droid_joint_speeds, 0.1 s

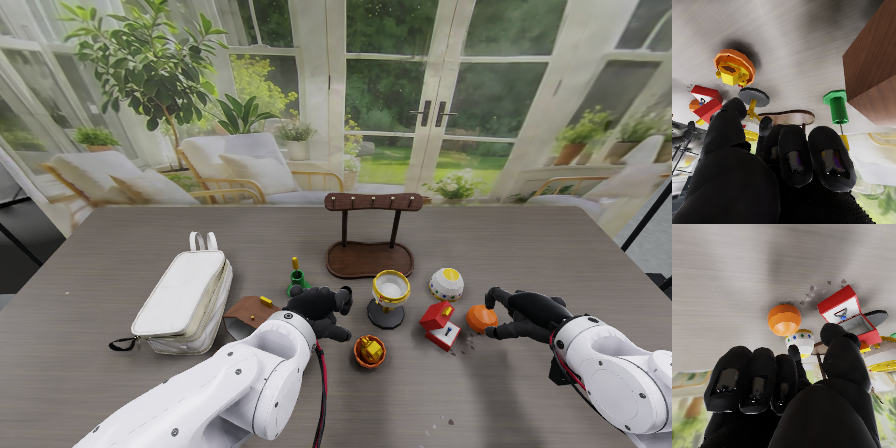R joints -98 -43 78 -94 -39 5 12, 464 -318 77, 17 52 -84, -93 36 3, 47, tips -29 -121 209, -15 -175 204, -10 -118 108, 4 -115 107, 15 -113 96. L joints 74 -63 -36 -101 55 32 -18, 440 -19 103, 2 -60 -80, 100 6 -2, 31, tips -18 137 199, -5 165 187, -8 128 111, 4 125 96, 20 119 86. Camera 167 -8 616, 73 1 -68, 2 -100 0

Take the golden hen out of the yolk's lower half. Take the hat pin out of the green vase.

[-0.11, -0.02, -0.16, -0.61, -0.26, 0.72, 0.40, 0.50, 0.000, 0.000, 0.000, 0.000, 0.000, 0.000, 0.000, 0.000, 0.000, 0.000, 0.000, 0.000, 0.000, 0.000, 0.000, -0.43, 0.20, -0.02, 0.01, -0.06, -0.41, -0.40, 0.65, 0.000, 0.000, 0.000, 0.000, 0.000, 0.000, 0.000, 0.000, 0.000, 0.000, 0.000, 0.000, 0.000, 0.000, 0.000]
